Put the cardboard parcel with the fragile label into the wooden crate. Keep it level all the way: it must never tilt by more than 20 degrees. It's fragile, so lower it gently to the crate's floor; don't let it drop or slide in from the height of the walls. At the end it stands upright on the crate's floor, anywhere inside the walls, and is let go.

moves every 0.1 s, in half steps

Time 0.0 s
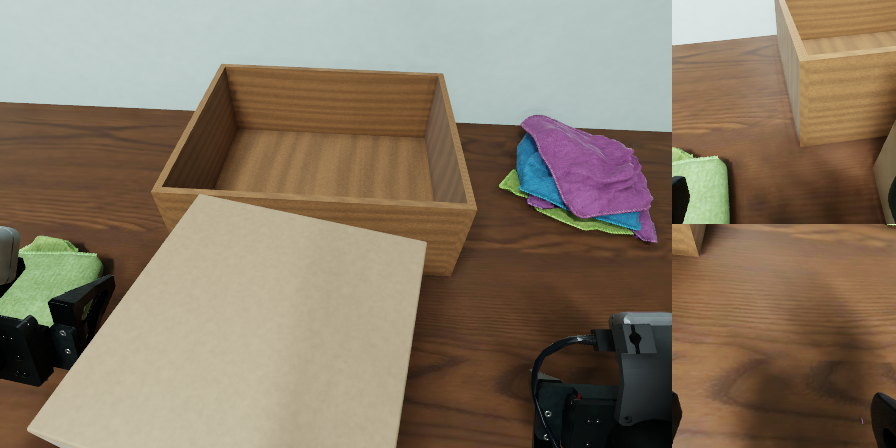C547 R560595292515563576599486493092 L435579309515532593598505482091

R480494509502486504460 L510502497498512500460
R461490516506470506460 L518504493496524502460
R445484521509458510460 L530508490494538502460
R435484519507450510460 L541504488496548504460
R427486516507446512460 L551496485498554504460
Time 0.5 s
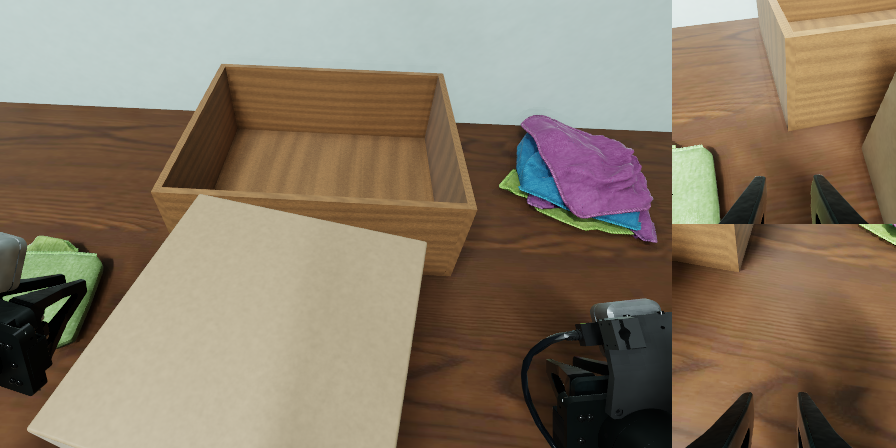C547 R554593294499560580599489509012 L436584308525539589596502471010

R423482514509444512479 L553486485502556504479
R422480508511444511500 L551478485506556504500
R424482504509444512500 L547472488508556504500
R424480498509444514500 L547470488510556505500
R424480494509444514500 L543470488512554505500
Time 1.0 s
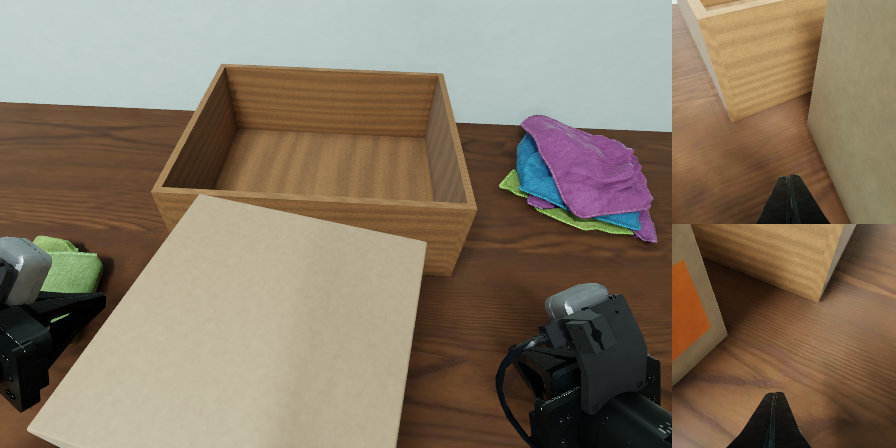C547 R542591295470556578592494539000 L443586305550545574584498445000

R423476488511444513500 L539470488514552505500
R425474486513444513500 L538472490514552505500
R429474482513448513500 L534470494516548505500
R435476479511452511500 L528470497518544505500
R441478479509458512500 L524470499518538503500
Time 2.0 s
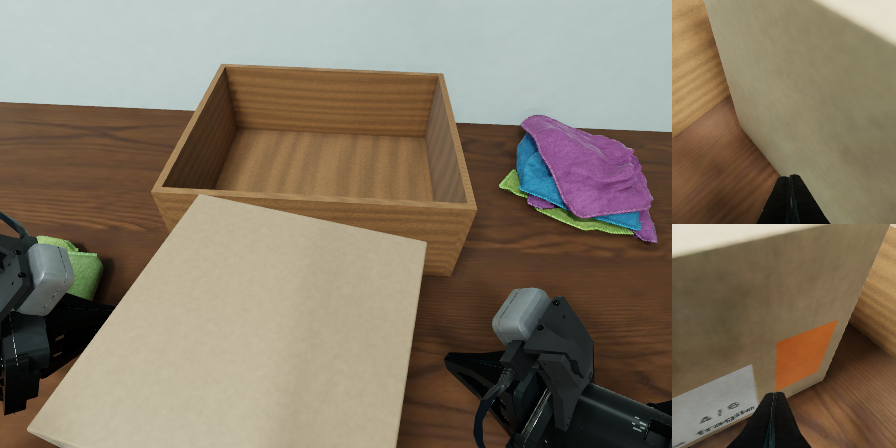C547 R525586290435545561567497574000 L450587301573548549557497418000

R473486487504480506500 L514474505514518499500
R475488489504482506500 L514474505514516497500
R480490491502486506500 L512474505512514497500
R486492493502490504500 L508474506512510495500
R490494495500492504500 L506472508512508495500
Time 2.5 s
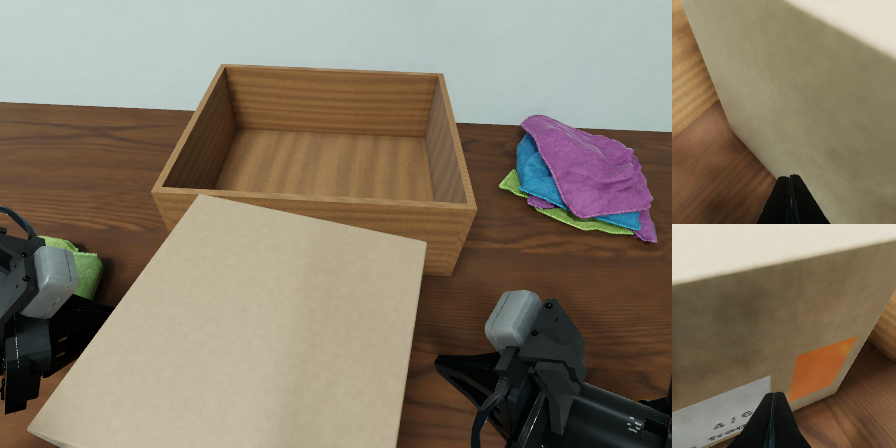C547 R522585289430543557562496578000 L451587300575548545552499415000

R492494496500494504500 L506474508512508495500
R492494496500494504500 L507474510510506495500
R492494496500494502500 L504478508508504496500
R494496498 L504486504506504498500
R496496498 L502492502
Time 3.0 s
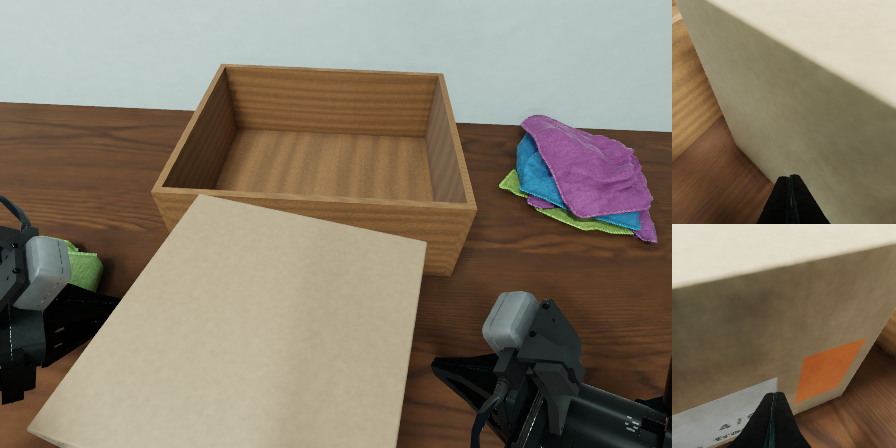C547 R522585289429543555560498580000 L452584302577545546550502413000

R498494500
R498494500
R500496500
R500496502
R500496502
R500496502
R500496502
R500496502
R502496502
R502496502
R502496502
R502496502
R502496502
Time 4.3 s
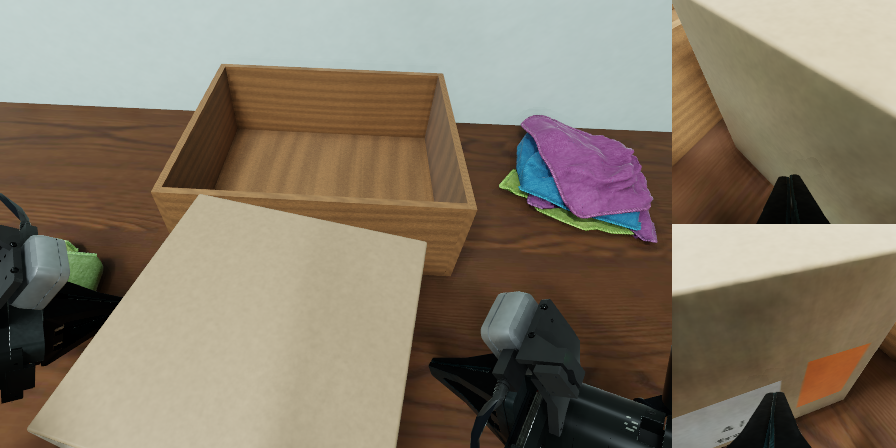C547 R521585288428542555559497581000 L452584302577545545550502413000

hold
hold
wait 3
R483502481500490504500 L506502492498504498500
R466502460498476506500 L513502485496508494500
R452500456499470510500 L521498483498512492500
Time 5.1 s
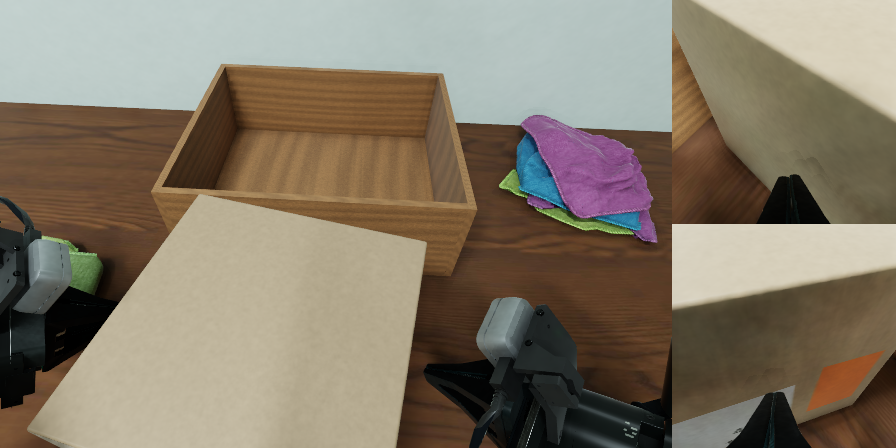C547 R519584286424541551555497584000 L453584300579545542548499412000

R446500465499466512500 L527492485501512490500
R456498470499472512500 L531484482501512484500
R470508469491478512500 L531482480499512478500
R470496465495476514500 L535462478502514468500
R464476458501468518500 L545442476504518458500
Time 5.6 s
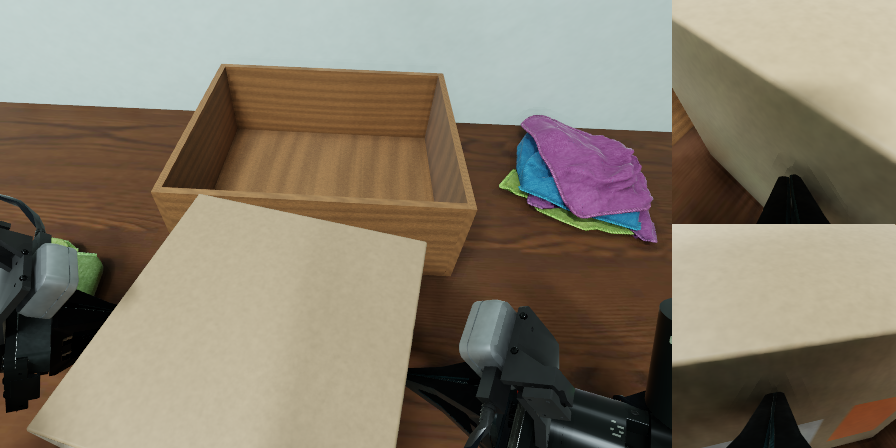C547 R514581284419538546547495588000 L455584299581544538544498410000

R468476466503468518500 L545446478502514458500
R472474471503470518500 L545450476496510456500
R477472487503474518500 L549454473494508456500
R484470501505478518500 L555460471490508456500
R491468514507484516500 L558464469490508458500
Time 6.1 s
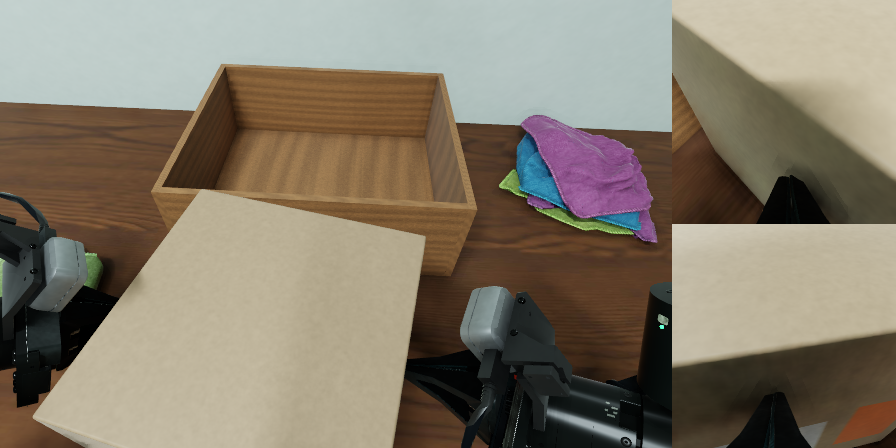C547 R514581287418536544547499588000 L456584301578545544550499413000

R493468520509486514500 L560468467486508459500
R488468509509486512500 L558468461486514459500
R488466507509486510500 L558470459486518459500
R488466507510486509500 L558470459492520462500
R489466511510486509500 L558472459494522466500
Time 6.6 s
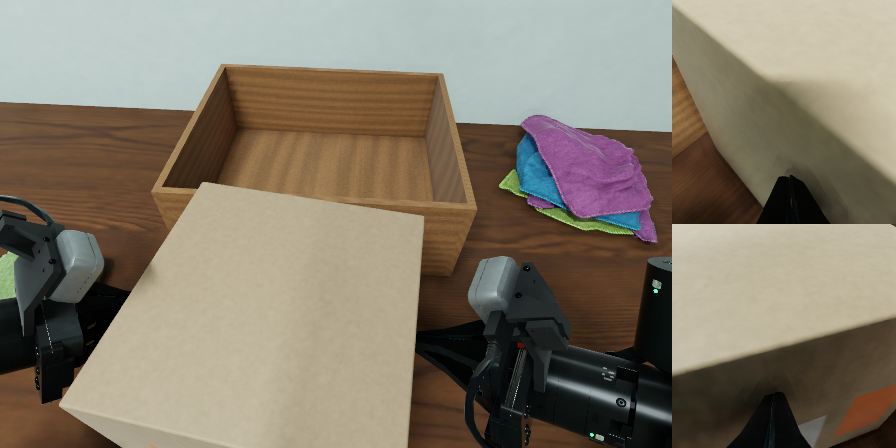C547 R517581293419536547551501586000 L458584303574544552559496419000

R486466509512486509500 L556472457494526468500
R482466501512484509500 L554472457496528468500
R482464499512484509500 L556470457502532470500
R482464499512484509500 L558470455507534472500
R482464501512484509500 L558468455509536474500
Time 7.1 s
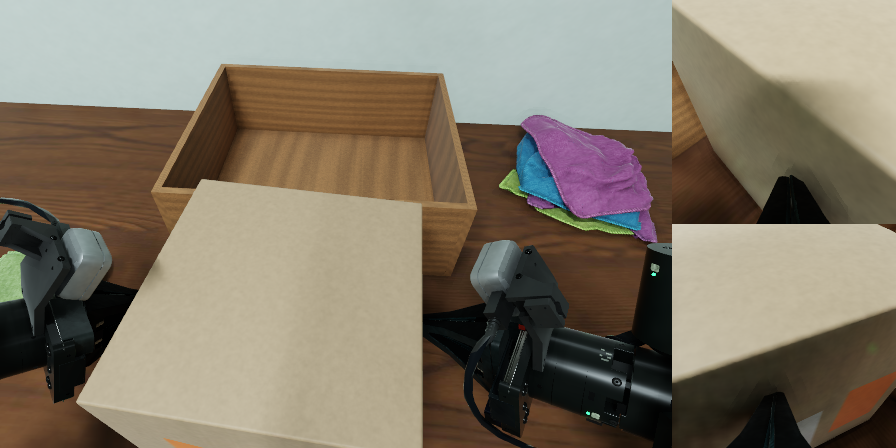C547 R518581297421536550553500585000 L459584304572543554562496422000

R480464501510484509500 L560466453511538475500
R478464495510482509500 L558466453509538476500
R475464487511480511500 L556468453507538474500
R473464483511478511500 L554468453505540474500
R473464481511478513500 L552468451505540474500
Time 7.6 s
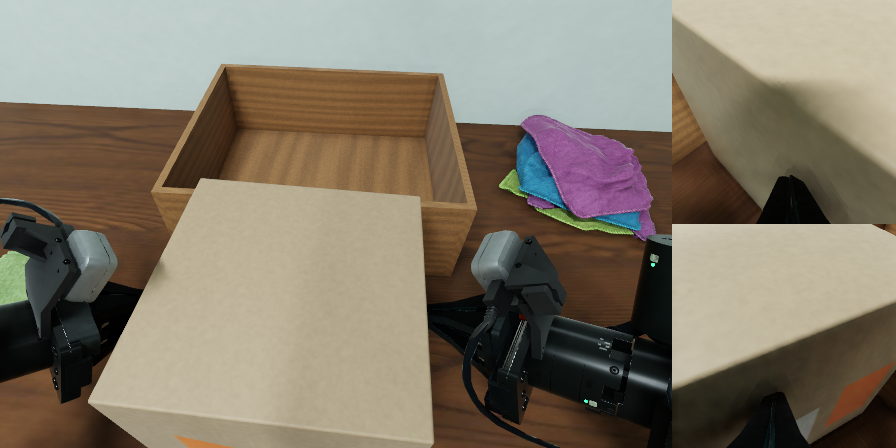C547 R519581299423537552555499583000 L460584304572542556562498422000

R471464481511478513500 L552466451505540474500
R471464479511478513500 L552464451507540474500
R471464477509476514500 L552464453507540474500
R471464477511476513500 L552464453507540474500
R469464478511476513500 L552464453507540474500
R483480485504486506500 L534478468503526484500
R498498494500498500500 L515490483502512492500
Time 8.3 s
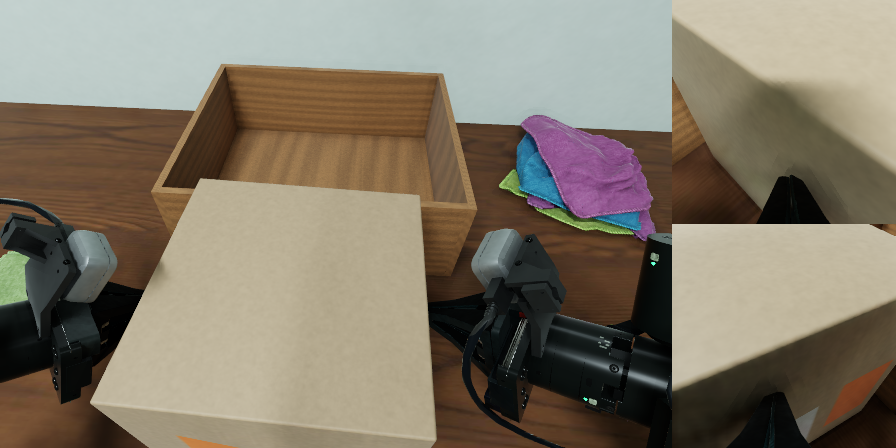C547 R520581300424538553556499583000 L460584304572542556562497422000

R498496494 L515490483502512492500
R508510502498504496500 L504500494500504498500
R516520507496512492500 L492508502498494502500
R523528511493516488500 L485514511496488506500
R518526507493514490500 L483514511496488506500
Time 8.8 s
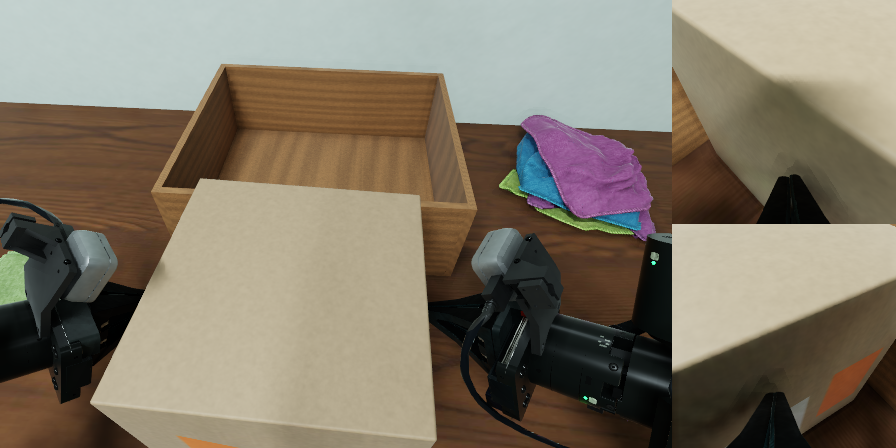C547 R521582301427541555560498580000 L459584304570543557563498423000

R508522500494506494500 L488512507496492504500
R498518492494500496500 L496508500496496500500
R489512487494494500500 L500504498498500498500
R487504487498492502500 L504500496500502498500
R483498485500490504500 L508496496500504496500
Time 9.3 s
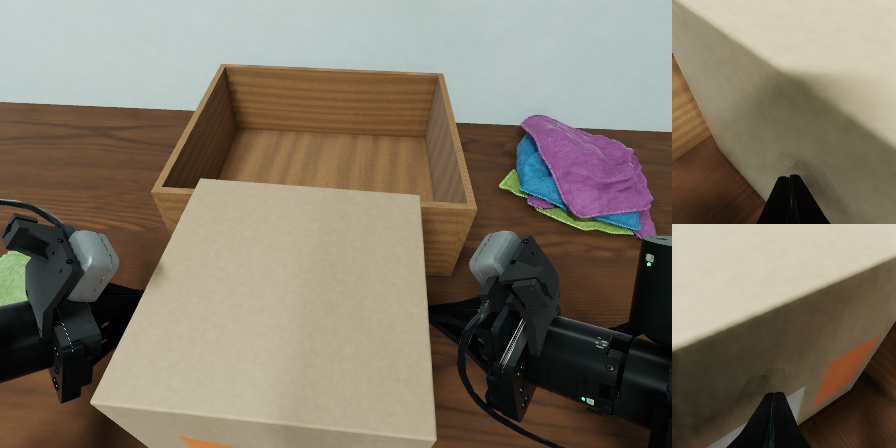C547 R522584301429543555561499579000 L459585304570544557564498423000

R479496485500488506500 L510494493502506496500
R479490487502486506500 L512488495504508496500
R481484489504488506500 L512482495506508496500
R486484491504490506500 L512482497506508496500
R488488493504492504500 L510484497504506496500
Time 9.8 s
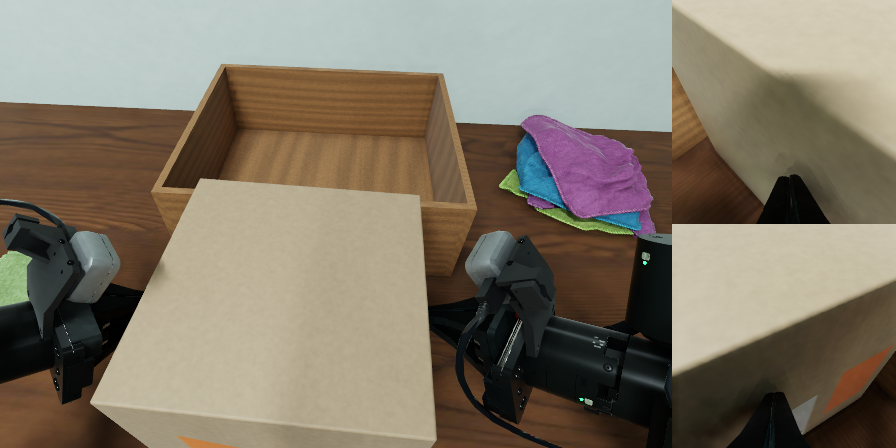C547 R520583300426542553558499581000 L459585304570544556563498422000

R490490493504492504500 L510484497504506496500
R490490493504492504500 L510484497504506496500
R490490493504492504500 L510484497504506496500
R490490493504492504500 L510484497504506496500
R490490493504494504500 L510484497504506494500
R490492495504494504500 L510484497504506494500
R492494494502494504500 L508484498504506496500
R492496494502494504500 L508486498504506496500
R492494494502494502500 L508486498504506496500
R492496494502494502500 L508488496504506496500
R494496494 L508488496504506496500
R494496494 L508488496504506496500
R479488481501484510500 L525484481501518488500
R466480468499474516500 L542478464501530480500
R458468460501468520500 L552462455503538476500
R450454455505460524500 L559450447506546470500
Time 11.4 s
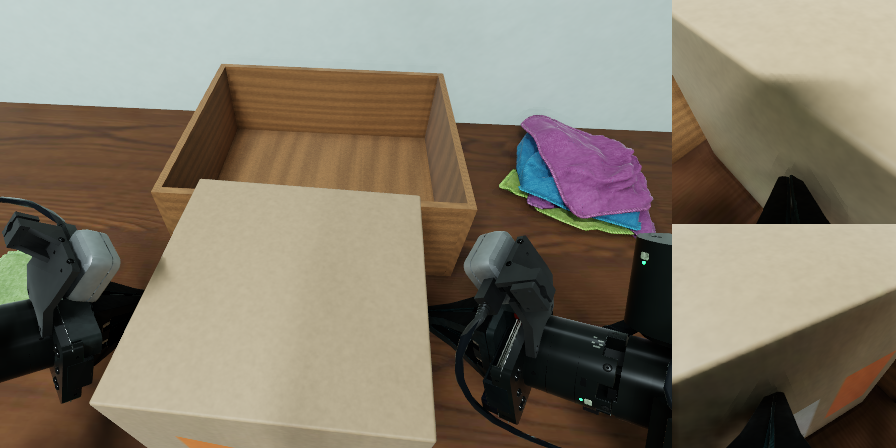C547 R520583300425541552557499582000 L460584304571543556562498422000

R450436457507462528500 L559428449510546467500
R452416458510462530500 L559408449510548463500
R454390456508462536500 L557384445508548458500
R454366456508462540500 L555362443510548451500
R456374460512462535500 L557376443514550453500
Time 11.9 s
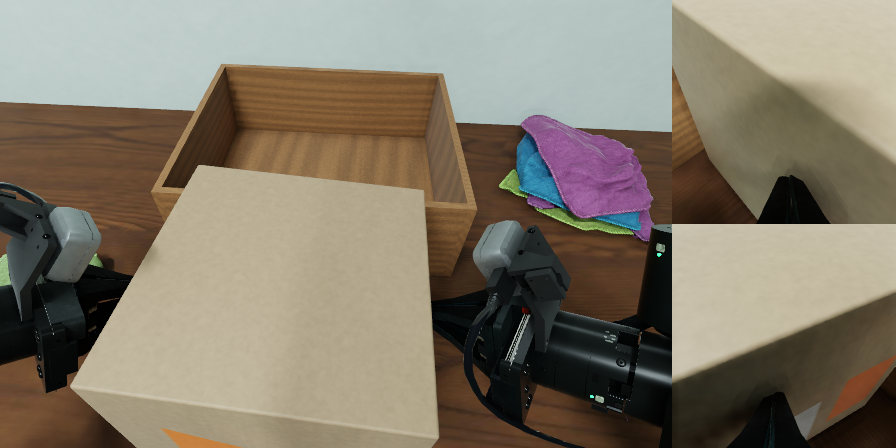C547 R519577299423538551557504582000 L460576304573540556563493423000

R458362460512464537500 L557370437512550451500
R462356456508466538500 L554366429505552450500
R462372456508466534500 L554380429506552456500
R462364456510466534500 L555372431508552456500
R464362456506468534500 L552368429504552456500
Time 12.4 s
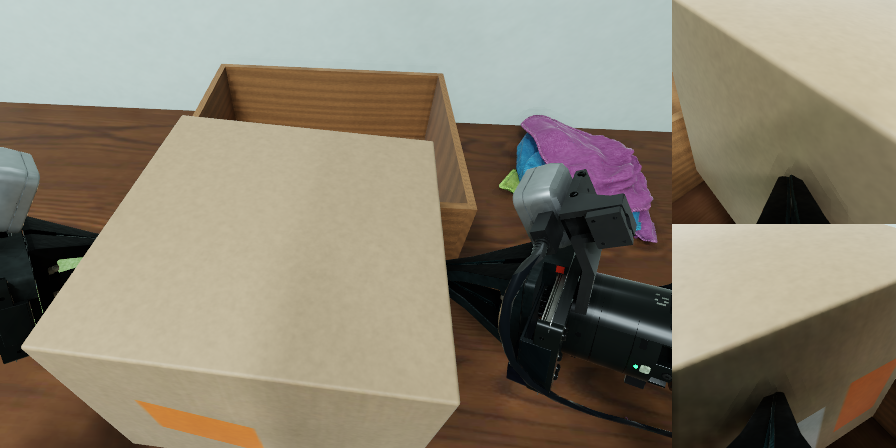C547 R519563300420529553557509582000 L459562304577530556562485423000

R466348458506468536500 L549358431502552454500
R466372458508468530500 L549380433506552460500
R466372458507468528500 L549384433504552462500
R468376464507468526500 L545388440504550464500
R468364470509468526500 L543374446506550466500
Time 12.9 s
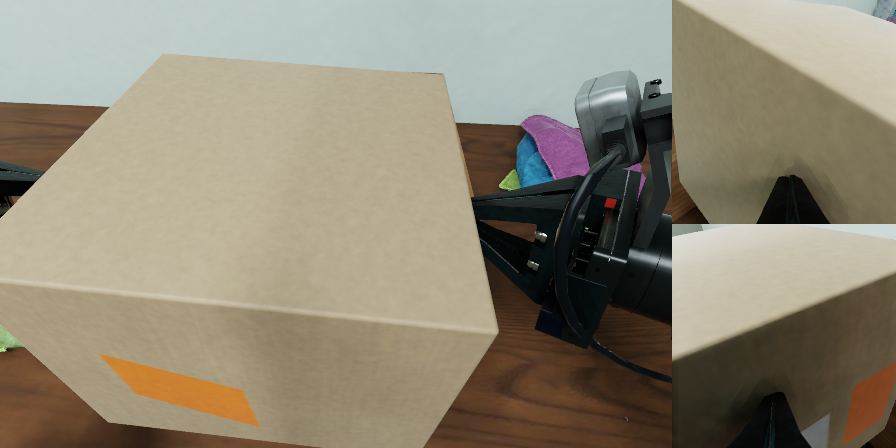C547 R519548301419520554557515581000 L459549305581521555559476423000

R468374470513468521500 L543384446513548471500
R468398468513470517500 L541400446515548477500
R470432463509470512500 L541428440511546483500
R470454461504470508500 L543444436507546486500
R472462461504472506500 L543450434511544487500
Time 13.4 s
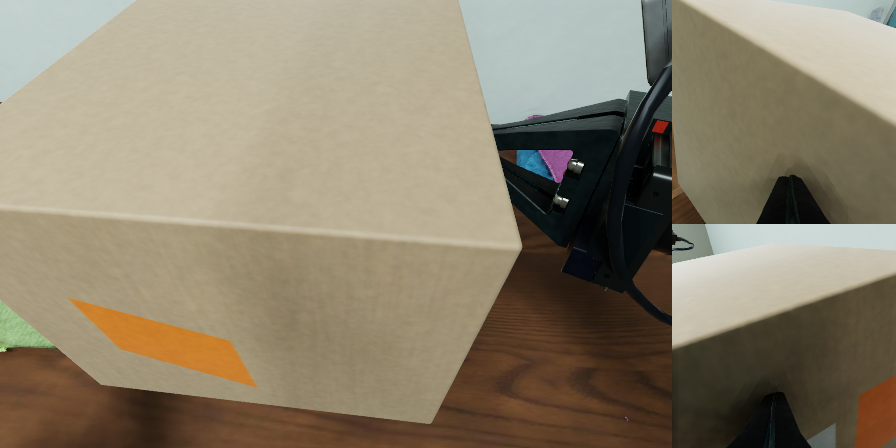C547 R518535303416511554555514582000 L459539308582514555556473422000

R472462459506472506500 L543452432511544489500
R472462459506472506500 L542454430513546489500
R472464459506474506500 L542454430514546491500
R472462459508474506500 L544454430516546491500
R474464461508474506500 L545454432516546491500
